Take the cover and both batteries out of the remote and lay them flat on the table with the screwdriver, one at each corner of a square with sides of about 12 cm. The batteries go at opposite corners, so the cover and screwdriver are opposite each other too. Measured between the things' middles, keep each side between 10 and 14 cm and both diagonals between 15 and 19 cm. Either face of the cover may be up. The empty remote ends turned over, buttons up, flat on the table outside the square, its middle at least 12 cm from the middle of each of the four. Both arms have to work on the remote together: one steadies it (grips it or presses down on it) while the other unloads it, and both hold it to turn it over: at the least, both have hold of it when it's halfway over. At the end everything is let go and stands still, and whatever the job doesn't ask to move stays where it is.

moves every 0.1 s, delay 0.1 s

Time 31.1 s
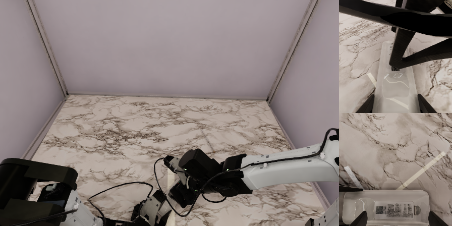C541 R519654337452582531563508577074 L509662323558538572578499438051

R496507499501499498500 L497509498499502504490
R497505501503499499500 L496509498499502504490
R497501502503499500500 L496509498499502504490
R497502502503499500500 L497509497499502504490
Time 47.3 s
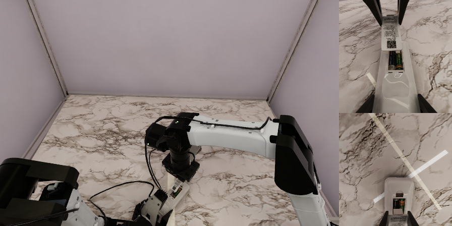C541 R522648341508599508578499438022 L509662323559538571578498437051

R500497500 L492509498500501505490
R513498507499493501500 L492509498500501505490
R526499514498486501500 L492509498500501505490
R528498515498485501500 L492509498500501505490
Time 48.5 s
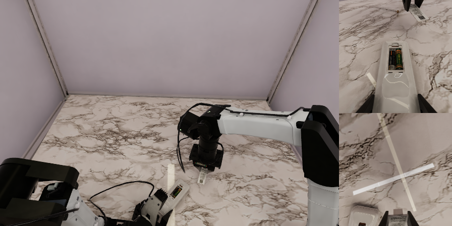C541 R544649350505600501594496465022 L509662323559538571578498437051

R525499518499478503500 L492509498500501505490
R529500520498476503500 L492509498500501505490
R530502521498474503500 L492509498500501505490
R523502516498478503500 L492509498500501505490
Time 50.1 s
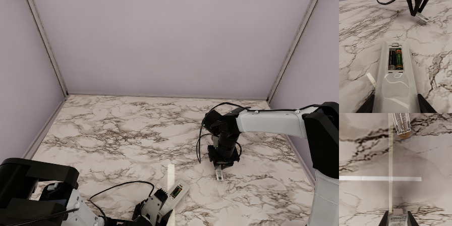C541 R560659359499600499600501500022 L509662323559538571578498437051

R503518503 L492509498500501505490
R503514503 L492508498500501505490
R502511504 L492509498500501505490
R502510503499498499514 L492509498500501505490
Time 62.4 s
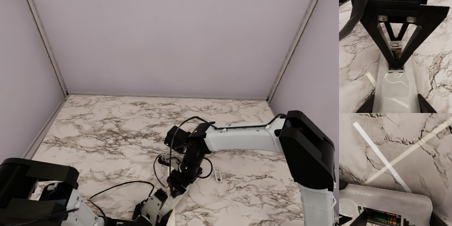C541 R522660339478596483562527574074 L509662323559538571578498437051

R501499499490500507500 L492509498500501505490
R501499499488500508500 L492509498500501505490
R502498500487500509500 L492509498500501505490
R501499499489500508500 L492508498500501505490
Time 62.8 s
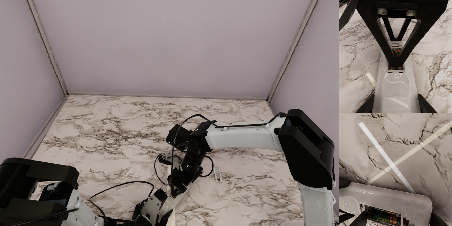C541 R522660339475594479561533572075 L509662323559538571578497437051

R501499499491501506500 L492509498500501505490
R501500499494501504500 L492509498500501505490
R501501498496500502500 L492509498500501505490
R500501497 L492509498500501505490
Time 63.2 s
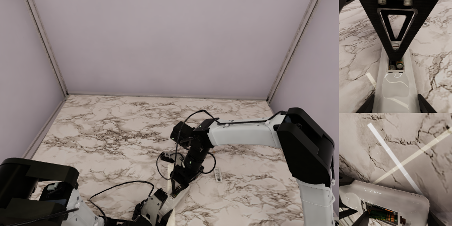C541 R522660340470591473560540569070 L509662323559538571578497437051

R500501497 L492509498500501505490
R500501497 L492509498500501505490
R500501497 L492509498500501505490
R500501497 L492509498500501505490
R500501497 L492508498500501505490
R500501497 L492509498500501505490
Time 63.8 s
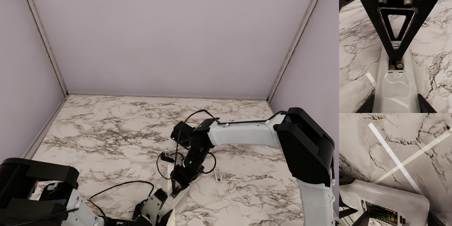C541 R522660340469591472560541569070 L509662323559538571578497437051

R500501497 L492509498500501505490
R500501497 L492508498500501505490
R500500498499500500514 L492509498500501505490
L492509498500501505490
R501500500500500500505 L492509498500501505490
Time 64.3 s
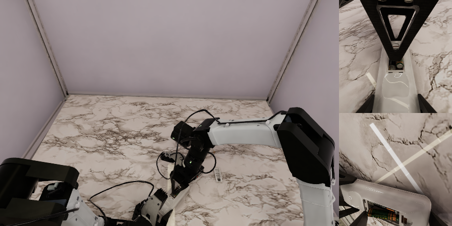C541 R522659339468590471559543568078 L509662323559538571578497437051

R503502503 L492509498500501505490
R503502504502501497500 L492508498500501505490
R503501504502501498500 L492509498500501505490
R506493506502501498500 L492508498500501505490
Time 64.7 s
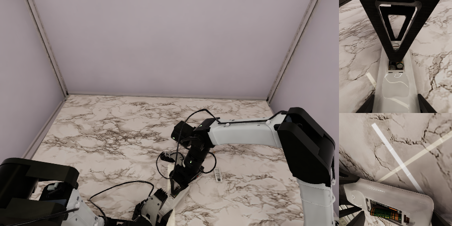C541 R522659339468590470559544568080 L509662323559538571578497437051

R509485509502501498500 L492508498500501505490
R509481508502506495500 L492508498500501505490
R507478508502512493500 L492508498500501505490
R503477506502519491495 L492508498500501505490
R499475505503524490495 L492508498500501505490
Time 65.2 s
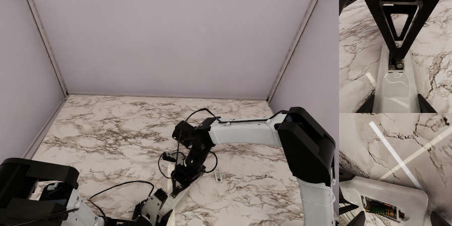C541 R524659340471591470563542565079 L509662323559538571578497437051

R494474505504527491491 L492508498500501505490
R490472503505528491494 L492508498500501505490
R488470502505529492491 L492508498500501505490
R488469502506530492494 L492508498500501505490
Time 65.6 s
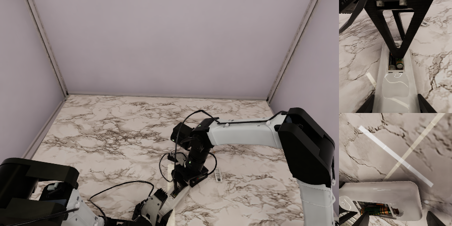C541 R526659338477594473581533549069 L509662323559538571578497437051

R486470503507530492491 L492508498500501505490
R486470504507530493494 L492508498500501505490
R485471504507530493491 L492508498500501505490
R487472504506530492494 L492508498500501505490
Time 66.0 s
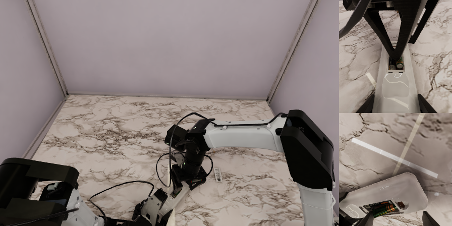C541 R524658336483596480593522528059 L509662323559538571578497437051

R489473504506531492491 L492508498500501505490
R490476503505531491494 L492508498500501505490
R493478501505531490491 L492508498500501505490
R493478501505531490494 L493508498500501505490
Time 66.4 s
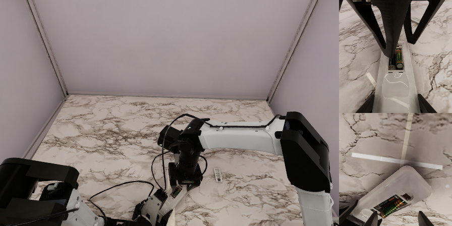C541 R522655335488598485599512504048 L509662323559538571578497437051

R493478501505531490491 L492508498500501505490
R494477500505531490494 L492508498500501505490
R494477500505530490491 L492508498500501505490
R495477500505530490494 L492508498500501505490
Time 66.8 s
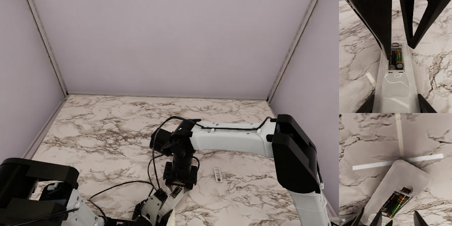C541 R520655334496599487598501479038 L509662323559538571578497437051

R496477499505530489491 L492508498500501505490
R497478499505530489493 L492508498500501505490
R499478499505530489491 L492508498500501505490
R500479498504530489494 L492508498500501505490
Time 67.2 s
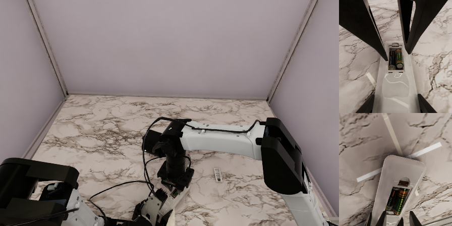C541 R518654333503599487591492458028 L509662323559538571578497437051

R501483499505523492500 L492508498500501505490
R501486499505516495500 L492508498500501505490
R501488499505509497500 L492508498500501505490
R500489500505505498500 L492508498500501505490
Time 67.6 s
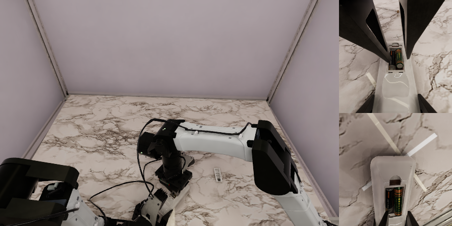C541 R517655332510599486578484439023 L509662323559538571578497437051

R500492500505504499500 L492508498500501505490
R500494500505503499500 L493508498500501505490
R499492500505502500500 L492508498500501505490
R498490502505502500500 L492508498500501505490
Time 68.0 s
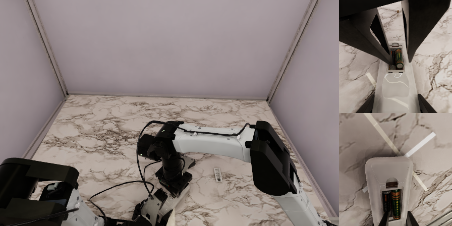C541 R518656331511598486576482438023 L509662323559538571578497437051

R497488502505502501500 L492508498500501505490
R497487503505502501500 L492508498500501505490
R497487503505502501500 L492508498500501505490
R497487503505502501500 L492508498500501505490
R497487502505501501500 L492508498500501505490
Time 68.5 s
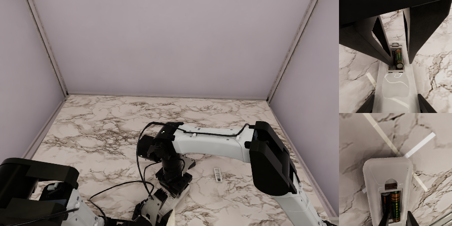C541 R518657331512598486576482437023 L509662323559538571578497437051

R497487502504501501500 L492508498500501505490
R497487502503500502500 L492508498500501505490
R497487503502500502500 L492508498500501505490
R499489502 L492508498500501505490
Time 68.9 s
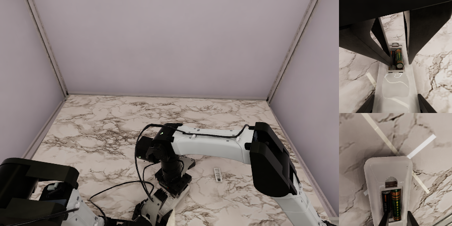C541 R517656331512599489575483436023 L509662323559538571578497437051

R499490501 L492508498500501505490
R501493500 L492508498500501505490
R501494500 L492508498500501505490
R500497500 L492508498500501505490
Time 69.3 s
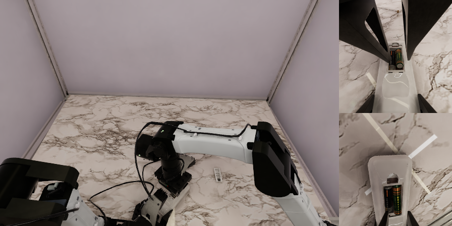C541 R517654331512599490575485436023 L509662323559538571578497437051

L492508498500501505490
L492508498500501505490
L493508498500501505490
L492508498500501505490
L492508498500501505490
L492508498500501505490
L492508498500501505490
L492508498500501505490
L492508498500501505490
L492508498500501505490
R500505500499501500500 L492508498500501505490
R499509499 L492508498500501505490
R499512499 L492508498500501505490
R499514498 L492508498500501505490
R500516498 L492508498500501505490
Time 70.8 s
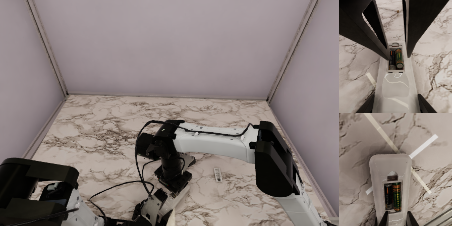C541 R517653332511599490575486436023 L509662323559538571578497437051

R502518498 L493508498500501505490
R503517497 L492508498500501505490
R503515497 L492508498500501505490
R502513497498501499495 L492508498500501505490
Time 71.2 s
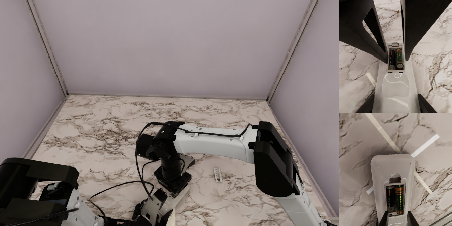C541 R516655332510599491576487436023 L509662323559538571578497437051

R503512497498501499495 L492508498500501505490
R503512497498501499493 L493508498500501505490
R503512497498501499493 L493508498500501505490
R502509497498501499493 L492508498500501505490
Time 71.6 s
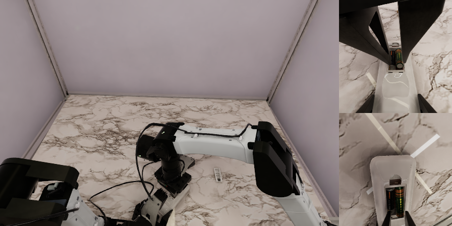C541 R517656331510599490575486436015 L509662323559538571578497437051

R500506499499501500494 L492508498500501505490
R500504499499501500495 L492508498500501505490
R500504500 L492508498500501505490
R500504499 L492508498500501505490
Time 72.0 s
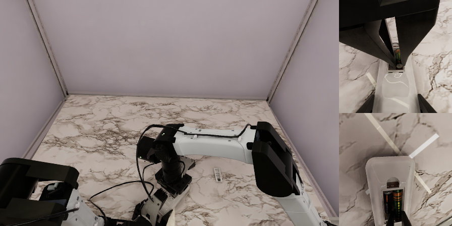C541 R517657331510599490575486436009 L509662323559538571578497437051

R500504499 L492508498500501505490
R501504499 L493508498500501505490
R501504500 L493508498500501505490
R502503499 L493508498500501505490
R502501499 L492508498500501505490
R502498499 L492508498500501505490
R501491499 L493508498500501505490
R501485499 L493508498500501505490
R500474500 L493508498500501505490
R500462500 L493508498500501505490
R500463500 L492508498500501505490
R500469499 L492508498500501505490
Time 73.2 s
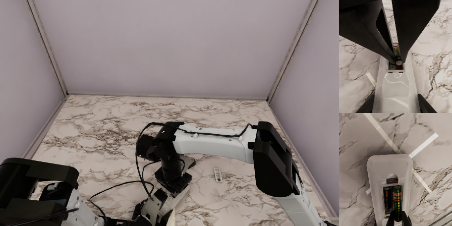C541 R516654331510599490575486435009 L509662323559538571578497437051

R504480498 L492508498500501505490
R504484499 L492508498500501505490
R502485500 L492508498500501505490
R500486501 L492508498500501505490
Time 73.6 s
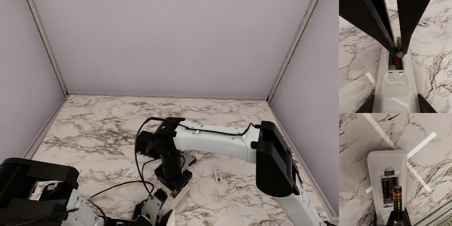C541 R517651331511599488574484435009 L509662323559538571578497437051

R500489501 L493508498500501505490
R500492501 L492508498500501505490
R500495500 L493508498500501505490
R499496501 L492508498500501505490
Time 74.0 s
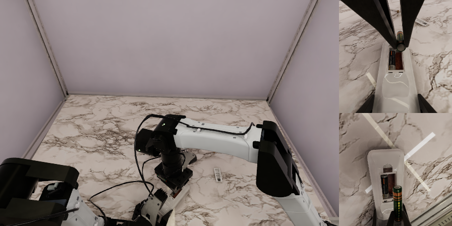C541 R517649331512599488574483435009 L509662323559538571578497437051

R498496501 L493508498500501505490
R498496501 L493508498500501505490
R498496501 L492508498500501505490
R498497501 L493508498500501505490
R498497501 L492508498500501505490
R498497501 L492508498500501505490
R499498501 L492508498500501505490
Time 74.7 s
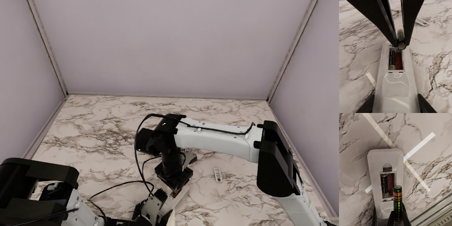C541 R517648331511599488574484435009 L509662323559538571578497437051

R499500501 L493508498500501505490
L492508498500501505490
L492508498500501505490
L493508498500501505490
L493508498500501505490
L493508498500501505490
L492508498500501505490
L492508498500501505490
R505502514503503499500 L493508498500501505490
R511503528505506498500 L492508498500501505490
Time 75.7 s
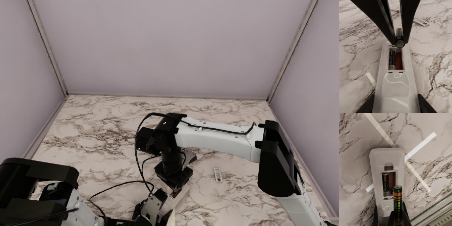C541 R517647331510599489575485435009 L509662323559538571578497437051

R516503538507508498500 L493508498500501505490
R520503547509510497500 L493508498500501505490
R521504549510510497500 L493508498500501505490
R519504546510509496500 L493508498500501505490
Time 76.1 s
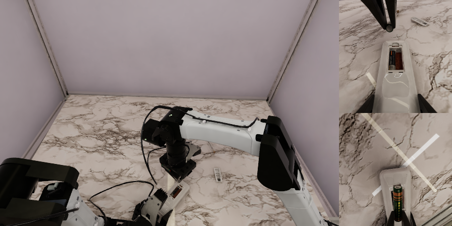C541 R520648341510599492569488429009 L509662323559538571578497437051

R518505546510509496500 L493508498500501505490
R518505547510510496500 L492508498500501505490
R518508546510510495500 L492508498500501505490
R520512547510511494500 L493508498500501505490
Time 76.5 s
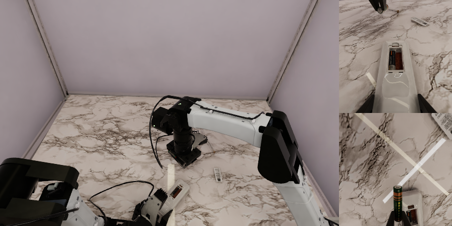C541 R525646353509600500563494422009 L509662323559538571578497437051

R521517548509511493500 L493508498500501505490
R520521545508511493500 L492508498500501505490
R516531536506510493500 L492508498500501505490
R513537525504507494500 L492508498500501505490
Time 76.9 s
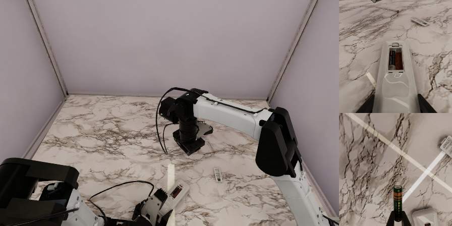C541 R530646366511599507555500417009 L509662323559538571578497437051

R508539517503505495500 L493508498500501505490
R506540510501504495500 L493508498500501505490
R507540505500503494500 L492508498500501505490
R507539502499503494500 L492508498500501505490
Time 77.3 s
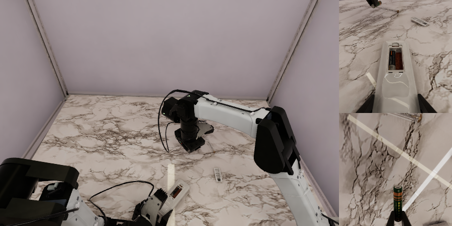C541 R531650371511599511553504415009 L509662323559538571578497437051

R508538501499503493500 L492508498500501505490
R508535501499503493500 L493508498500501505490
R509535501499503493500 L493508498500501505490
R509535499498503493500 L493508498500501505490
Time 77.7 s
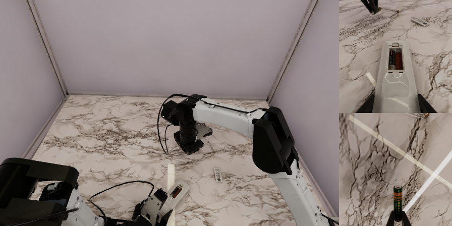C541 R531654372511599512553504415009 L509662323559538571578497437051

R510535498498503493500 L493508498500501505490
R509532498498503493500 L492508498500501505490
R510529498498503493500 L493508498500501505490
R510526498498503494515 L493508498500501505490
